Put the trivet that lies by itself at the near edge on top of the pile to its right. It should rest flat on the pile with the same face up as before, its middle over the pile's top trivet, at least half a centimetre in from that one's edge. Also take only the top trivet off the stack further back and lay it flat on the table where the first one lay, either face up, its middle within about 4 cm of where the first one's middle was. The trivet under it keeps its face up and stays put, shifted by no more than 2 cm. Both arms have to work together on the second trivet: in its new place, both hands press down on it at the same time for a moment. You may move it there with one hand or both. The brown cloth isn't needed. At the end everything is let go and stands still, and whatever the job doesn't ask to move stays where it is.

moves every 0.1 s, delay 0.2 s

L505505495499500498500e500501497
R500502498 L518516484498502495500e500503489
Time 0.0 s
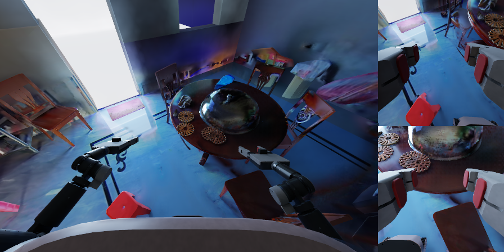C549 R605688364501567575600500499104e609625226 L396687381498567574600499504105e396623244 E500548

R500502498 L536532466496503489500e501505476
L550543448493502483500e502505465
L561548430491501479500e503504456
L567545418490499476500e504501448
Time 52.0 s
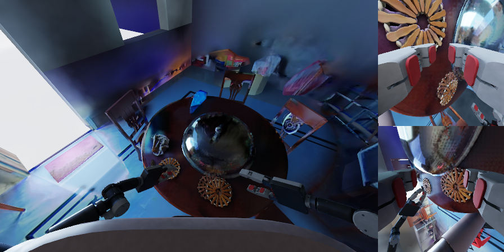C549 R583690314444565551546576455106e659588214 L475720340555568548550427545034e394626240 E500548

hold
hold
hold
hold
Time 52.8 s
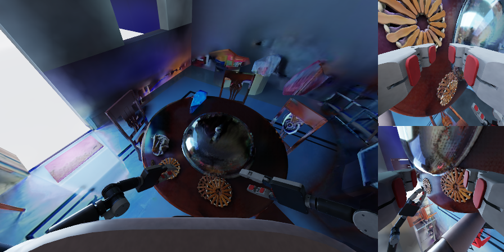C549 R583690314444565551546576455106e659588214 L475720340555568548551427545033e394626240 E500548

hold
hold
hold
hold
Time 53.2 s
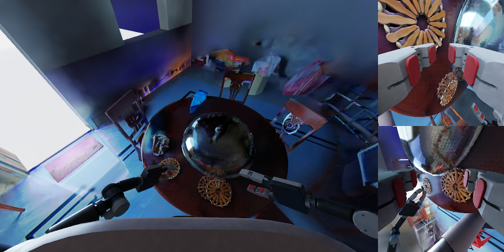C549 R583690314444565551546576455106e659588214 L475720340555568548551427545033e394626240 E500548

hold
hold
hold
hold
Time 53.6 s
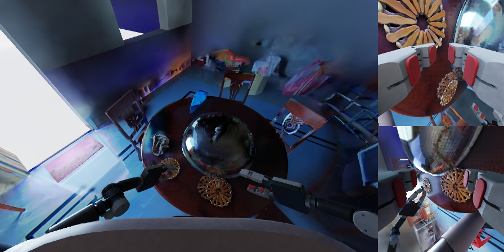C549 R583690314444565551546576455106e659588214 L475720340555568548551427545033e394626240 E500548

hold
hold
hold
hold
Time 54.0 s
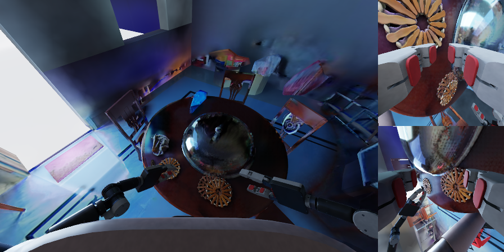C549 R583690314444565551546576455106e659588214 L475720340555568548551427545033e394626240 E500548

hold
hold
hold
hold
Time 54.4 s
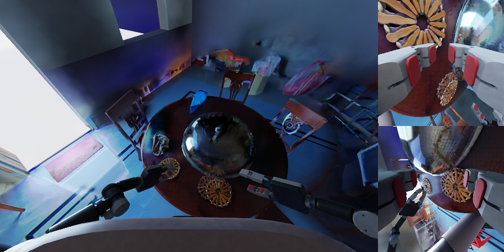C549 R583690314444565551546576455106e659588214 L475720340555568548551427545034e394626240 E500548

hold
hold
hold
hold
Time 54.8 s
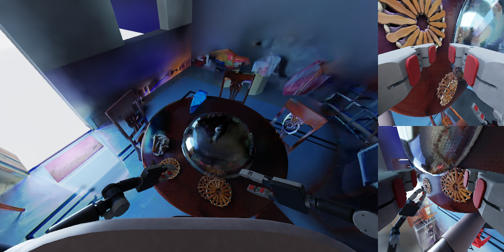C549 R583690314444565551546576455106e659588214 L475720340555568548551427545034e394626240 E500548

hold
hold
hold
hold
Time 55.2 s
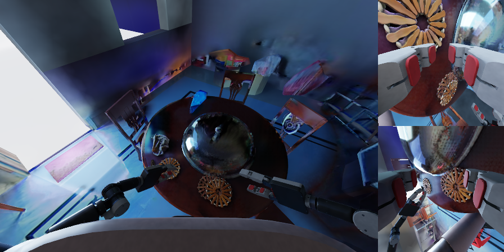C549 R583690314444565551546576455106e659588214 L475720340555568548551427545033e394626240 E500548

hold
hold
hold
hold
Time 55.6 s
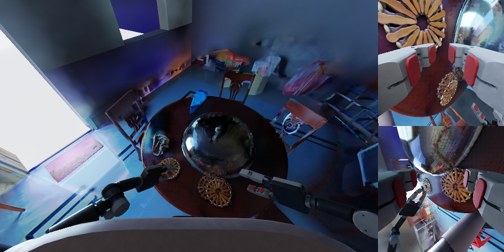C549 R583690314444565551546576455106e659588214 L475720340555568548551427545033e394626240 E500548

hold
hold
hold
L500506500
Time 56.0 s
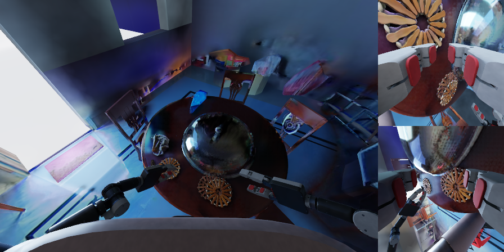C549 R583690314444565551546576455106e659588214 L475720340555568548551427545032e394626240 E500548

L499512501
L499510500
L499509500501500500500
L498513500
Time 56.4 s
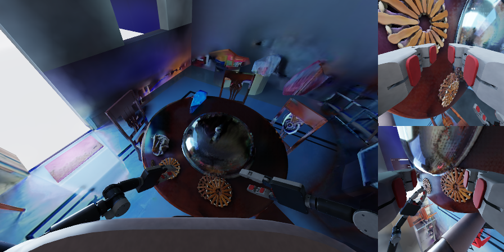C549 R583690314444565551546576455106e659588214 L474723340555568548551427545033e394626241 E500548

L498515500
L499507500
L499505498
L498509497
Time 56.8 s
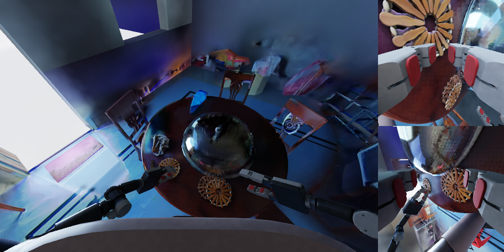C549 R583690314444565551546576455106e659588214 L473728341555568549551426544034e395626243 E500548

L500508494
L502505490
L504503488
L504502486
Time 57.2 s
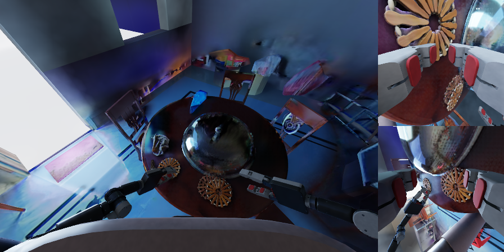C549 R583690314444565551546576455106e659588214 L473730339555567549551426544033e396626243 E500548

L504501489
L504502489
L504503487
L504503486
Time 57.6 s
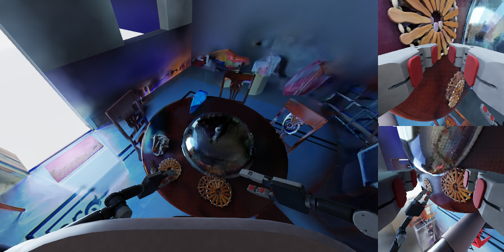C549 R583690314444565551546576455106e659588214 L475730335555567550551426543032e397627238 E500548

L503502491
L503502490
L504501487
L505502486
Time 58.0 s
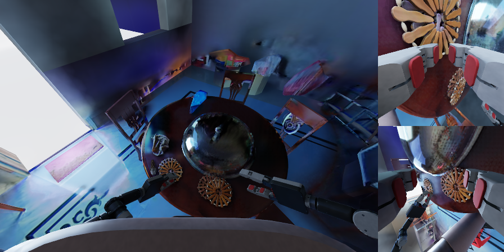C549 R583690314444565551546576455106e659588214 L477731330556567550551426543031e399627234 E500548

L504502489
L504501489
L505501487
L505501486
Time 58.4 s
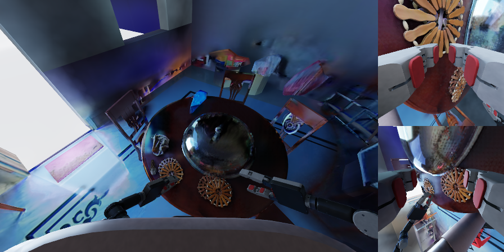C549 R583690314444565551546576455106e659588214 L478731325555567550551426543032e401627229 E500548

L505501486
L506501487
L506501487
L505501487
